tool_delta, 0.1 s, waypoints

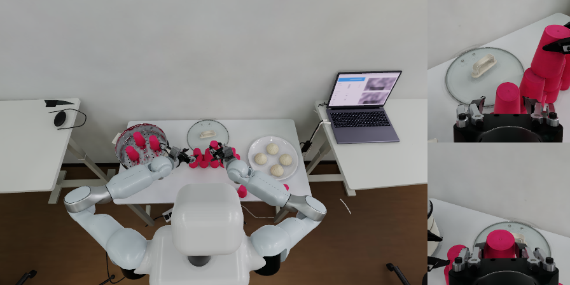R -8 1176 685, -38 52 76, 90 1 44, 47. L -130 1230 664, 42 68 60, 82 0 -58, 61. Camera 1414, -1 86 51, 100 1 0

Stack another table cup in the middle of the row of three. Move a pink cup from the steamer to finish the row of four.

R500504501500500499515 L509453423509501491501
